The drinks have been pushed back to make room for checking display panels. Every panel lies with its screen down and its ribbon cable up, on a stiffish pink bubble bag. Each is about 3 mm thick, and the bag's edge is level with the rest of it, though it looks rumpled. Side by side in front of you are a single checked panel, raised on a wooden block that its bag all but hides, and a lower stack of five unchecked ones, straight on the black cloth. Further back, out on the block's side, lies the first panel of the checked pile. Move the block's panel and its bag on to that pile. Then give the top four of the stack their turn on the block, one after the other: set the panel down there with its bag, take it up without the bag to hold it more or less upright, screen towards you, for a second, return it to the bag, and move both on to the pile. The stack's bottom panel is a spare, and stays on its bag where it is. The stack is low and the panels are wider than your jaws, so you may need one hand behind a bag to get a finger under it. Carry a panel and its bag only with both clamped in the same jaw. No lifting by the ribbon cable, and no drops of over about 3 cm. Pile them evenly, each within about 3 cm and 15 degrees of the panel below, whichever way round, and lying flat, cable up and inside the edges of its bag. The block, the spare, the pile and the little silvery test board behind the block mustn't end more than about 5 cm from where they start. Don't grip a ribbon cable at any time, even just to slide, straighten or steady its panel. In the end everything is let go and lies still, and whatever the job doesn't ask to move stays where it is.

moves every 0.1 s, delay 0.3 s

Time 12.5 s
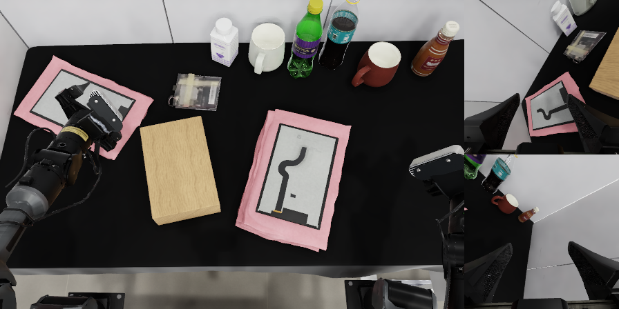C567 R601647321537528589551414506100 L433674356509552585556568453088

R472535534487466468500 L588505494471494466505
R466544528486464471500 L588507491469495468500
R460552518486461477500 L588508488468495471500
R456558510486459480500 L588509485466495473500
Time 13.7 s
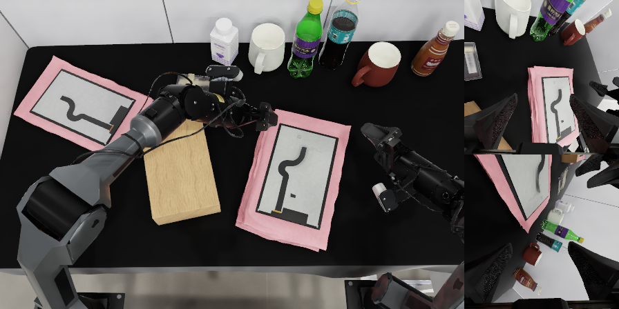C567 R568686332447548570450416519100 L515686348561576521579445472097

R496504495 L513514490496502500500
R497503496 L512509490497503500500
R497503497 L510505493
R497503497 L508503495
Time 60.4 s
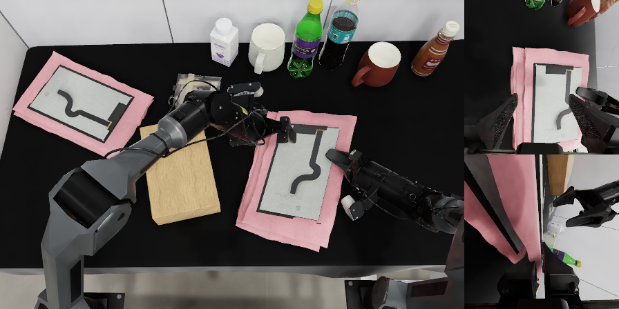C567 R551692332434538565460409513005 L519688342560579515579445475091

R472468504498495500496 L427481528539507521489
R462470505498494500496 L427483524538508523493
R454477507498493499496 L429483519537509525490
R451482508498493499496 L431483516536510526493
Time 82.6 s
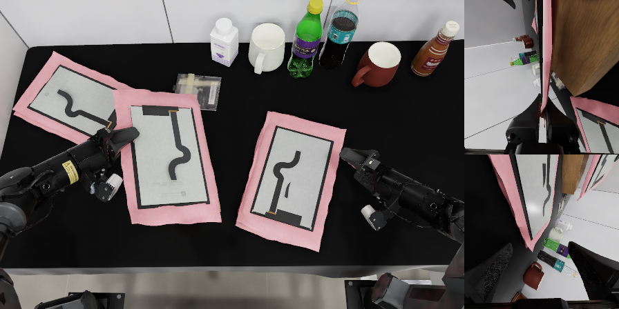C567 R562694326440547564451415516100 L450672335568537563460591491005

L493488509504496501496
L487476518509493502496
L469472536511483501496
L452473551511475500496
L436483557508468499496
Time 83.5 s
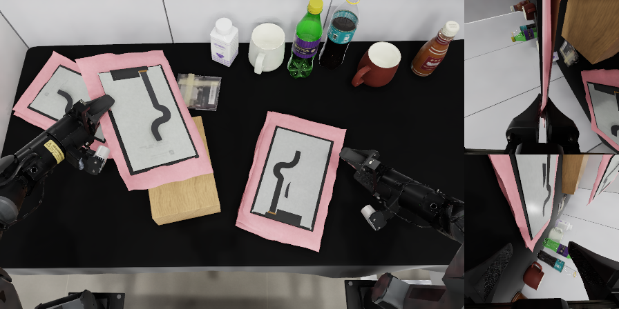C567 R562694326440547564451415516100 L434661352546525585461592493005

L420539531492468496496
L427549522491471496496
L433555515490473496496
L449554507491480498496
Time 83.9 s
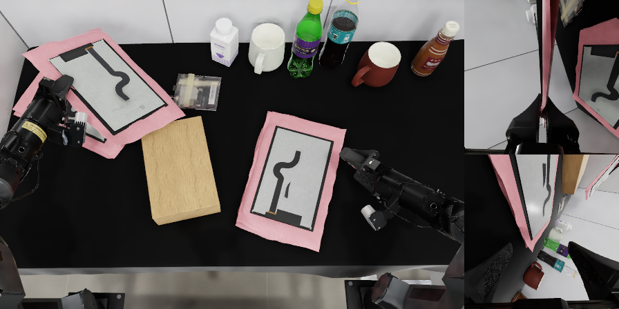C567 R562694326440547564451415516100 L409668365515527595471593478005

L463550501493485499496
L479537499496491500496
L489528499498496501496
L495523497498499501514
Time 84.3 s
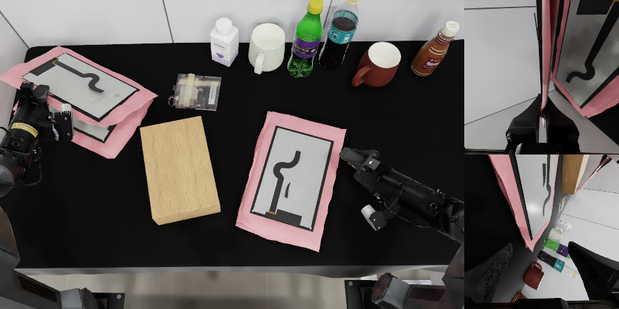C567 R562694326440547564451415516100 L391685368493536593482591463005

L497523496498500502514
L497525494495499502526
L497528493493499503517
L498529494492500504521
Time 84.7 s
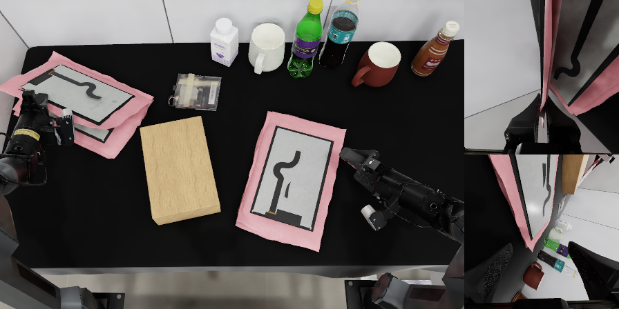C567 R562694326440547564451415516100 L389691368490537592483591462016

L499530494491500504513
L497525490492500503507
L495519485493500502500
L492516477495500501500
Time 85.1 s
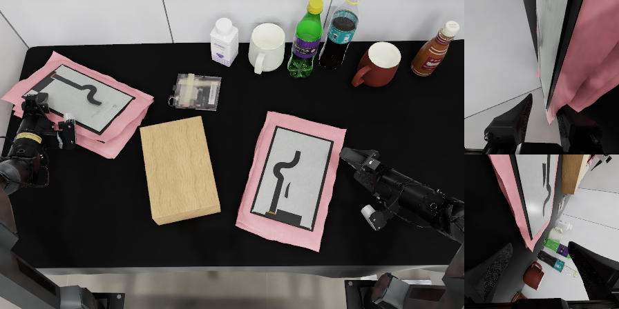C567 R562694326440547564451415516100 L387696367488540591481589458044

L489513472495501501500
L488508469497501501500
L487504469
L490494473
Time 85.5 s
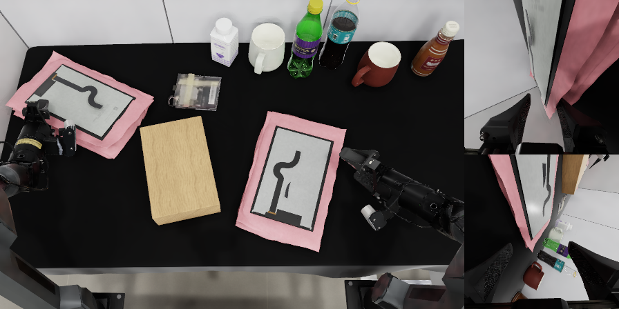C567 R562694326440547564451415516100 L385700362487544589481587454045

L492486476
L497490484
L499500489497501500500
L501509492496500500500
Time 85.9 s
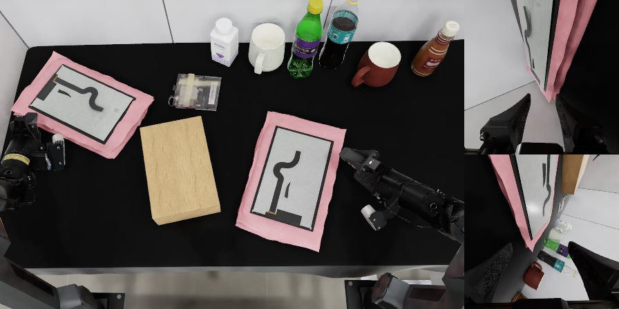C567 R562694326440547564451415516100 L381696354487542590480588456045

L501511493495500500500
L501510493496500500500
L500510494496500500500
L500508495497500500500
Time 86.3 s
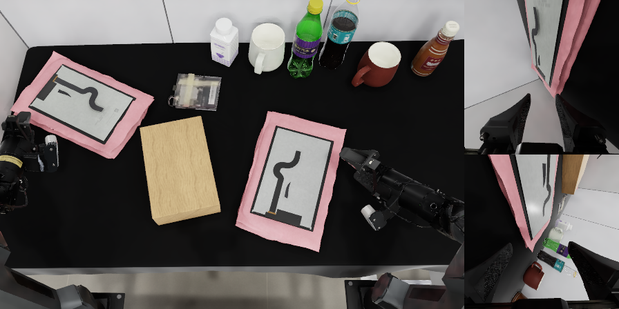C567 R562694326440547564451415516100 L381694353488541590479588457045

L500505497
L500503498
L500502499
hold
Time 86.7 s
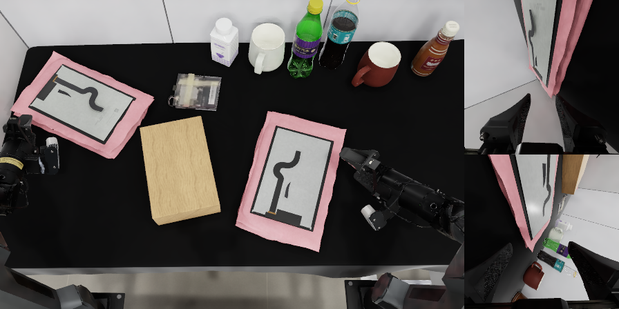C567 R562694326440547564451415516100 L381696352488544589480587455045

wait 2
L503485497502498500507
L506469494505495499507
L528456497506492488510
L548451501507489477507
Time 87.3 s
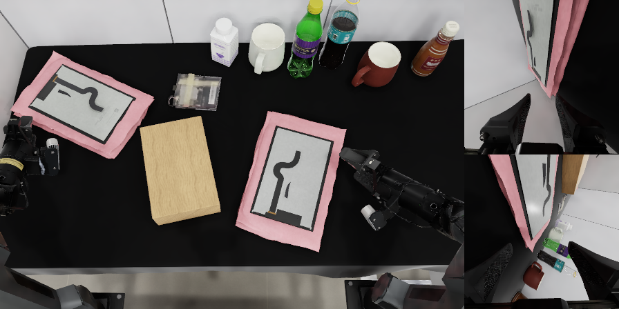C567 R562694326440547564451415516100 L381695351488544589480586454048

L566460505504489465510
L574470507501489459507
L578481507496491455511
L580484508493492455508
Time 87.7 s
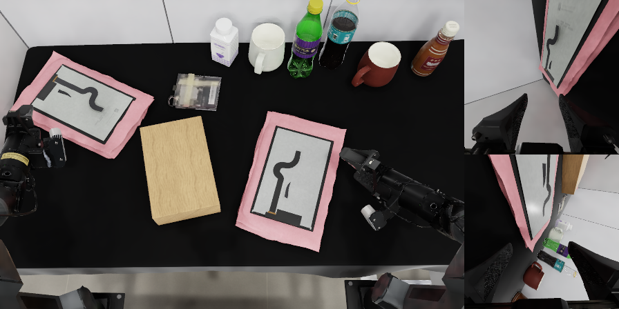C567 R562694326440547564451415516100 L394681352487540591498591459060

L582487508490493455510
L584489507487494456507
L585493505483494457510
L586497503480494458507
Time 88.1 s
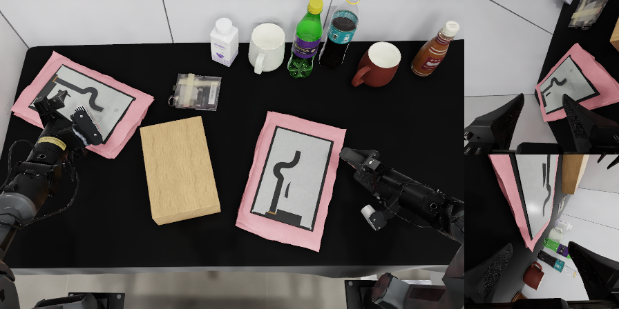C567 R562694326440547564451415516100 L420677355500549587542579455073

L587503500476494461510
L588505498473494463508
L588506495471494466511
L588507493470495468507
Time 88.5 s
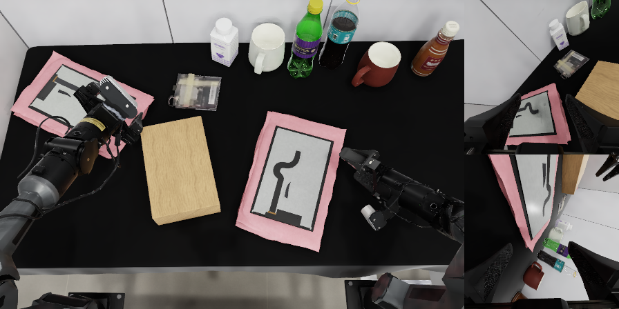C567 R562694326440547564451415516100 L444675357517559579570549448084

L588509489468495470506
L588511486467495472500
L587513482465495475500
L586516480464496477500
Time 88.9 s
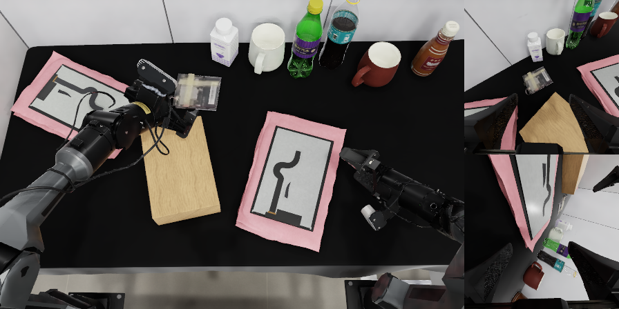C567 R562694326440547564451415516100 L476678356539571559584498446097

L581522478463496481500
L576527476464497484500
L557532480470498491500
L539536484476499495500
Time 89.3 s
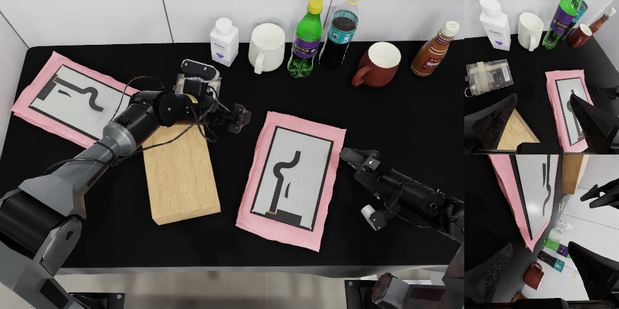C567 R562694326440547564451415516100 L503684352556576534581458459098

L523529487485500499500
L516522489491501500500
L514513489495502500500
L513508490497502500500
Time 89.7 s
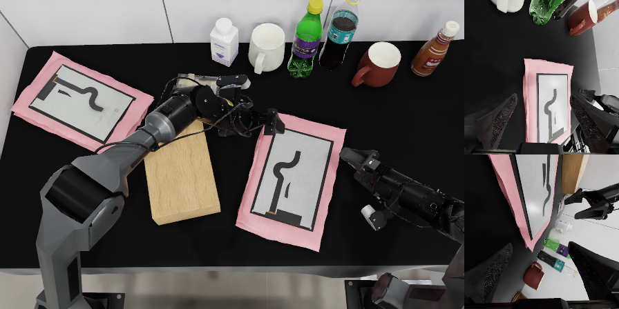C567 R562694326440547564451415516100 L517696347561578513579443476098

L511504493
L508501495
L506499497
L505498498
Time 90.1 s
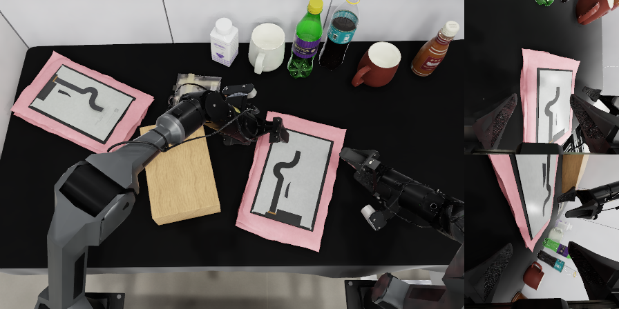C567 R562694326440547564451415516100 L519700345560580509579443477098

L506498498
L506498498
L505498498
L503499499
hold
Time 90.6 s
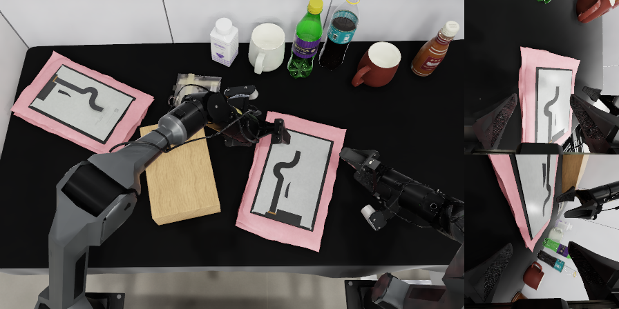C567 R562694326440547564451415516100 L520700344560579509579443477098

hold
hold
hold
R498505501 L503503496500501500500
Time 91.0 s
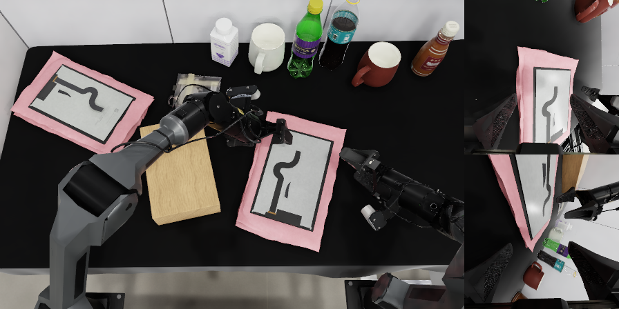C567 R562694326440547564451415516100 L521700344561579508579442477098

R496510502 L506505492499502500500
R495514503 L507508490499503501500
R495516503 L507510490499503501500
R497515502 L505511492499503501500
R499513501 L504510493499503501500
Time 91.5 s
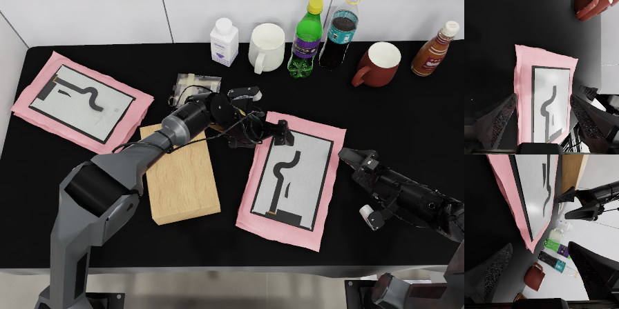C567 R561696327439547564452414517100 L522701342561579507578442477098

R501509500 L506508494
R501505499 L509506494
R501503499 L512504493
R500503499 L514504493
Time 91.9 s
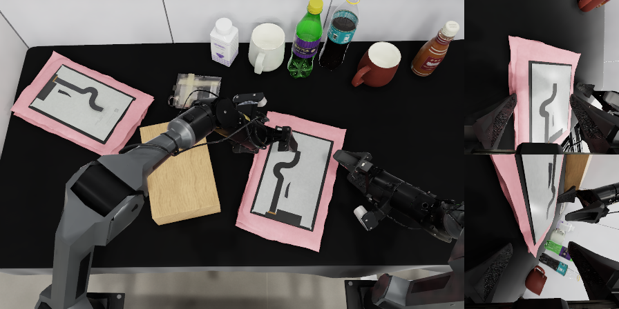C567 R560699327439546565452414516100 L524703340560580504578442476098

R500503499 L512504493
R501503499 L509504493
R501502499 L506504494
R501502500 L504504495
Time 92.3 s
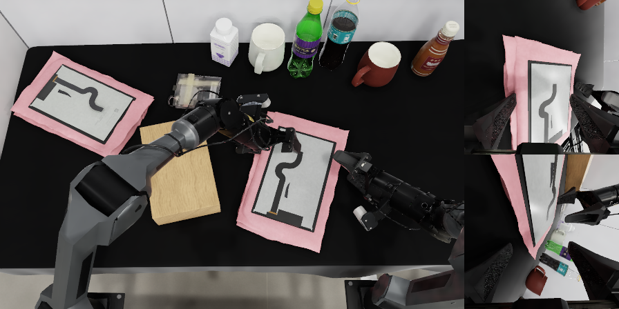C567 R560700327439546565451414516100 L526703340560580504578442475099

L503504495
L503504495
L503504495
L502504496
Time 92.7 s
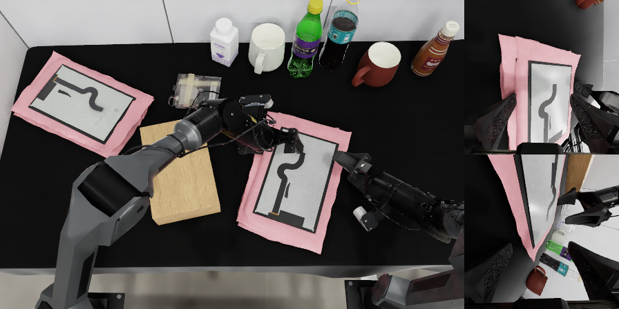C567 R560700327440547564451415517100 L527703340560580504578442475099

L501504497
L501503497
L500503497
L500503497
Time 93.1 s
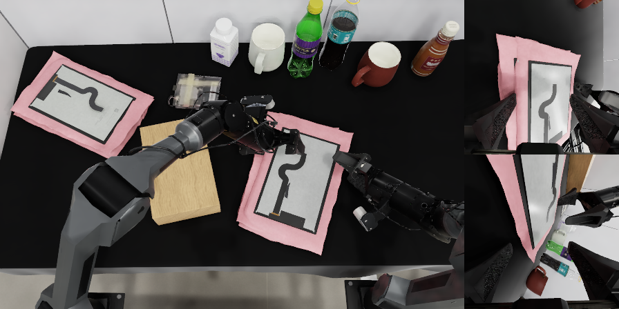C567 R560700327440547564451415517100 L528703339560580505578442475099

L500503497
L500503497
R494500499500502500500 L500503498
R489500497500505500500 L500502498
R488499499500504500500 L500502497
R490496502501503500500 L500502498
R495492503 L500502498
R497489502 L500502498
R498489501501501500487 L500502497
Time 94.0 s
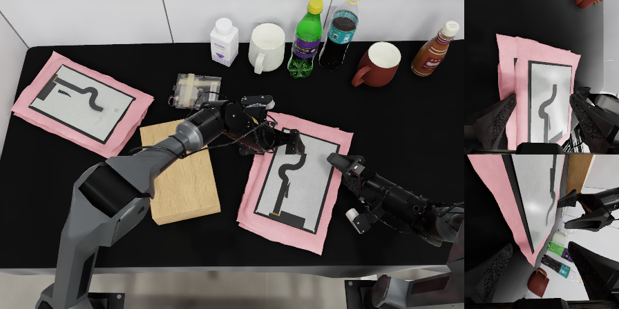C567 R556701326441548565452415519100 L528703339560580505578442475099

R499492501501501500487 L500502498
R494495502501500501476 L500502498
R489495503502499503482 L500502498
R485495505503499505473 L500502498
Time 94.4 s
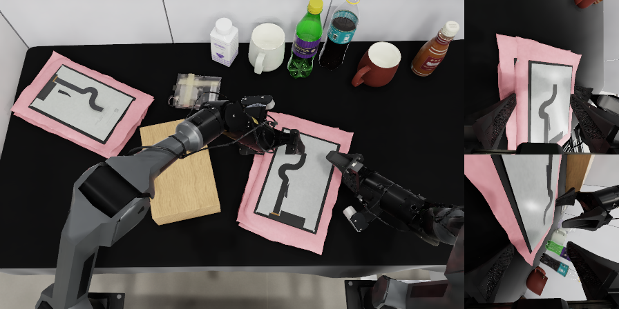C567 R556700327444549567451415521088 L528703339560580505578442475099

R483496506504499506481 L500502498
R483495506505499507473 L500502498
R485493506505499507481 L500502498
R489488504505499507472 L500502498
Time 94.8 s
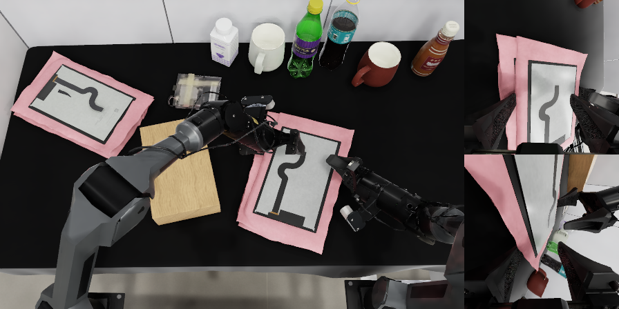C567 R554701328444549566451415521054 L528704339560580505578442475099

R493485503505499507480 L500502498
R493482502505499508474 L495497500
R493480502505499508483 L490493502
R494484501503499505490 L484482504
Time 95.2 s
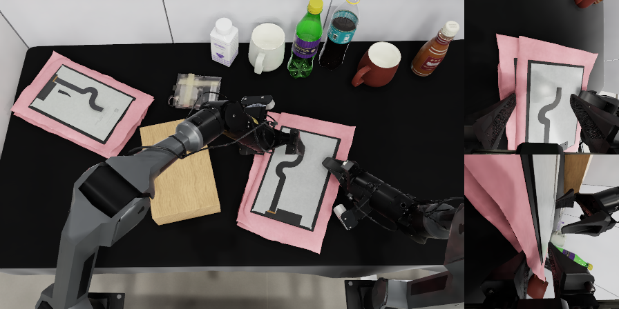C567 R551701329441545567455413519018 L528704339560580505578442475099

R496490500500499500494 L479470507
R497491500500499500495 L480472507
R497492501501500501495 L484475511
R498493502 L489480516505497499500
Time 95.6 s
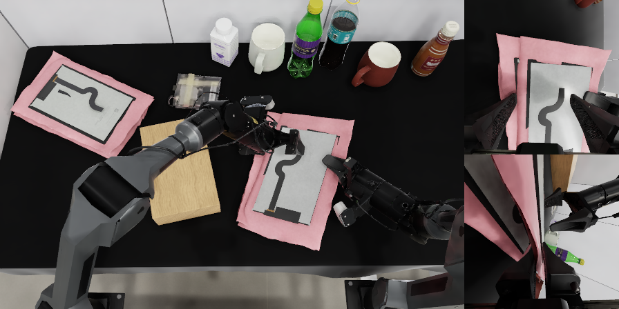C567 R549696329438539569461409516007 L526703338560580502578442475099

R498493503 L490482518505497499500
R498493502 L491481518505497498500
R498493502 L491481518505497498500
R499493502 L493483515505498498500
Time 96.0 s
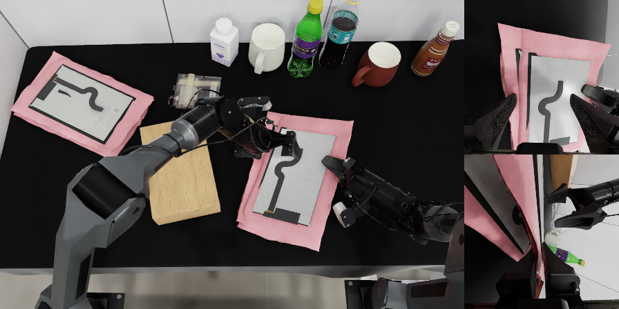C567 R549696329439540568461410517006 L525701336558581498579443476099

R499494502 L495489510504499499500
R500495502 L498495505
R500496502
R500496502
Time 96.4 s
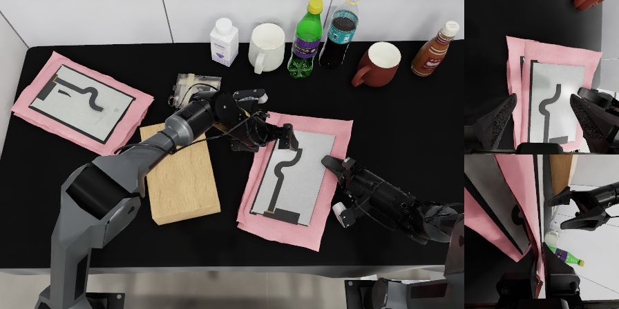C567 R549695329439539568461410517006 L522697340560580503578443477099

R499497502
R499497501
R499498501
hold
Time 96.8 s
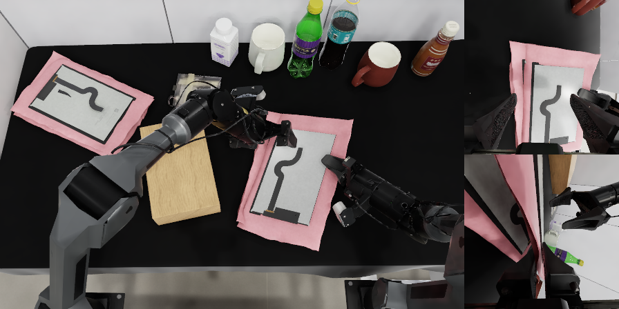C567 R549695329438539568461409516006 L522696340560580504578443476099

hold
hold
hold
hold
L492488505505500500494
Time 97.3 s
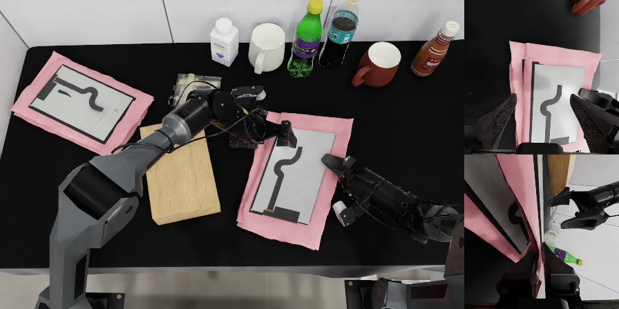C567 R549694329438538569461409516006 L522696340560580504578443476099

L484475510511499500494
R500494500 L464467522523500503490
R500487500 L447465531532500507493
R495477501500499500495 L433471536537502513489
R491472500498497499495 L428476535539503517492
R478468502497495498495 L428481529538505520490
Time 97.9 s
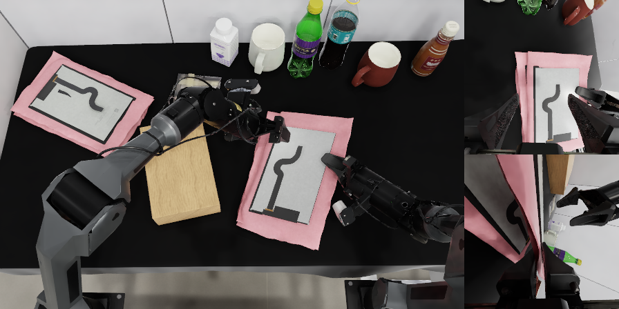C567 R548692330438536569462408514006 L514687345558580519579451464087

R469467504497494498495 L428483525538507521493
R459472507497492498495 L430483520536508523489
R455477510498492499495 L431482517536509524492
R451484512498492499495 L434482512534511526490
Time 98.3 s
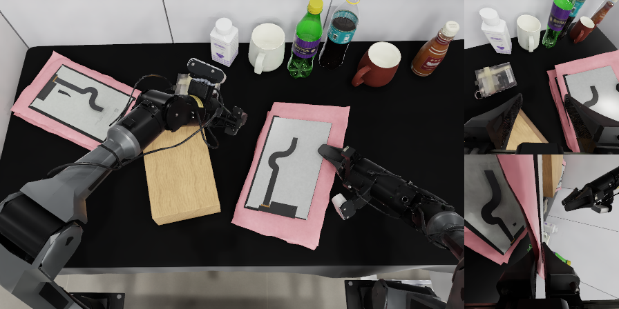C567 R541680330433536565461409511006 L490679354543576549583488445074

R449489513498492498495 L435483509533512527493
R448495515498492499495 L439485504531513528490
R448499516498492499495 L442486500530513529493
R447502516498492499495 L447488496529514530489
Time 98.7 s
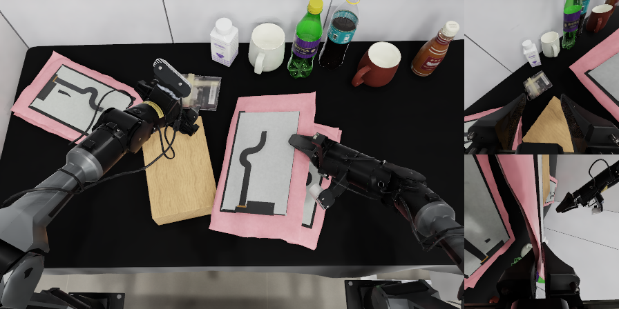C567 R523672332425537555459409505006 L468673358530563571572533440061

R446504516499492498495 L450489493527515531492
R446507517499492498495 L455493490525516532489
R446509517499492499495 L459496487523517533493
R447512516498492499495 L464502482520518533491
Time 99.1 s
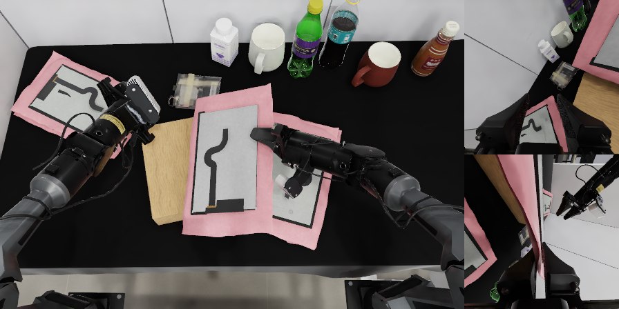C567 R504672334418537543459409500006 L449669357523548585544572447048

R447513516499492499495 L467506479518519534494
R452516514499492498495 L472514475515522533500
R457518513500493498495 L476520471512525533500
R468520511500495498495 L482530464508529530500
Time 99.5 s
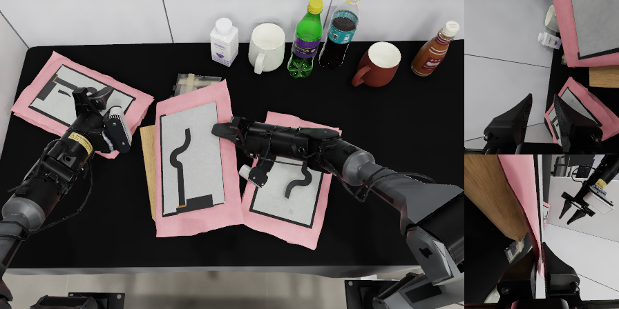C567 R485675338413537532460409496006 L435668352524537590502592462036

R476521509500496498495 L487538459505532528500
R487519506 L496547457500534518500
R494517504 L503553457495534510500
R499514503502500499514 L510547467491527500500
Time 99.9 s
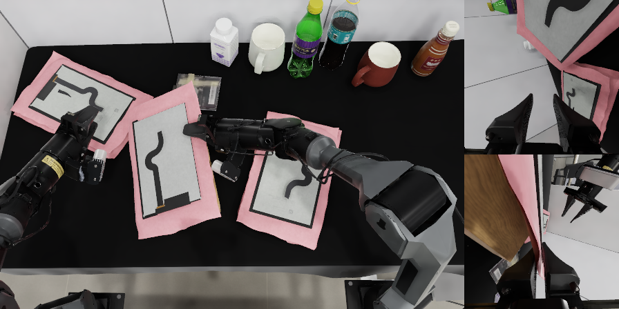C567 R472681340411539525459409494006 L427674342536537585458589479036

R501511504502501499513 L513540476489519494500
R503511503501502497526 L509525488492509494500
R504516503501502494517 L504512495496504496500
R505520503501502493515 L501505498498501497500
